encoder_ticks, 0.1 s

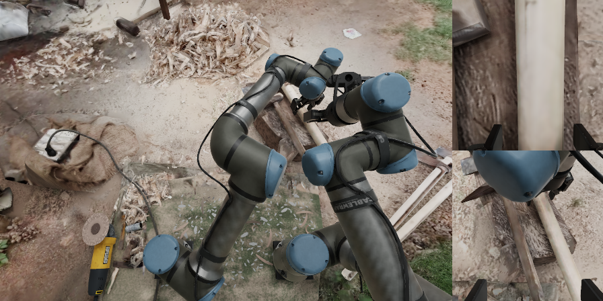R joints -72 -54 -113 -77 83 16, 376 -285 429, 47 0 -88, 0 -100 0, 88. L joints -124 -140 -42 -89 94 -53, 611 -319 184, 5 7 -100, 31 -95 -5, 71. Camera -82 12 1035, 50 2 -87, 1 -100 -2
1225,1430,758,1177,2991,2227,88,637,458,1569,1034,3122,1450,71

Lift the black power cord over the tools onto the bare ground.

1225,1430,758,1177,2991,2227,88,636,455,1574,1031,3122,1449,72
